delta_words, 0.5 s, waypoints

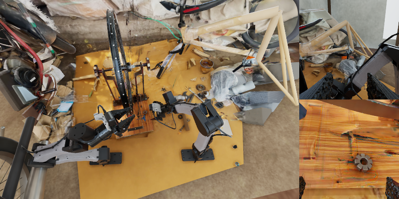R -8 896 452, -79 61 1, -12 -18 98, 89. L -94 519 264, 82 -19 55, 56 1 -83, 39. Camera 958, -2 84 54, 100 2 0

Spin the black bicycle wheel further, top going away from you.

R right 16 up 60 near 17 tipaway 23 ccw 8 tipleft 19 open 1 L left 5 up 15 near 3 tipaway 2 cw 1 tipright 3 open 1
